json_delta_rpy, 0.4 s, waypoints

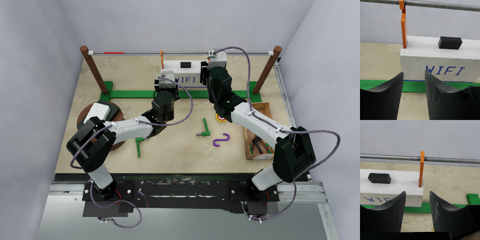R 439 -113 276, 99 4 -12, 5 -100 3, 40. L 412 59 224, 100 1 1, 1 -100 3, 37. Camera -171 11 957, 48 -1 -88, 0 -100 1

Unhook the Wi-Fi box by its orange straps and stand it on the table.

{"right": {"position": {"x": 13.5, "y": -1.5, "z": -15.9}, "rotation": {"roll": 1.7, "pitch": 0.9, "yaw": -1.8}}, "left": {"position": {"x": 18.6, "y": 20.8, "z": 10.9}, "rotation": {"roll": 2.0, "pitch": -2.8, "yaw": -0.6}}}
